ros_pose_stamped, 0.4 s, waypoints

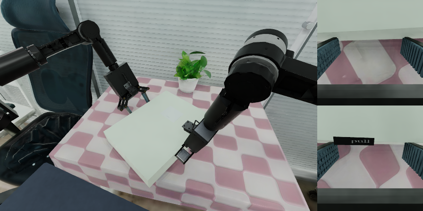R 426 26 43, 32 16 -93, 89 -40 24, 84. L 531 261 39, 4 -45 -89, -89 40 -24, 83. Base. Head 22 40. Camera 104 19 476, 71 28 -64, 36 -93 1
right_pose: {position: {x: 0.4257, y: 0.0260, z: 0.0430}, orientation: {x: 0.815, y: 0.550, z: 0.183, w: 0.023}}
right_gripper: {position: 0.0844}
left_pose: {position: {x: 0.5305, y: 0.2610, z: 0.0387}, orientation: {x: 0.508, y: -0.829, z: 0.209, w: 0.106}}
left_gripper: {position: 0.0833}
base: {forward: 0.0000, left: 0.0000, turn_left: 0.000}
head: {pan: 0.376, tilt: 0.698}

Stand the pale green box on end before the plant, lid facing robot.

right_pose: {position: {x: 0.4475, y: 0.0260, z: 0.0838}, orientation: {x: 0.773, y: 0.583, z: 0.229, w: 0.101}}
left_pose: {position: {x: 0.5345, y: 0.2679, z: 0.0776}, orientation: {x: 0.502, y: -0.803, z: 0.312, w: 0.078}}
left_gripper: {position: 0.0844}
base: {forward: 0.0000, left: 0.0000, turn_left: -0.001}
head: {pan: 0.372, tilt: 0.697}
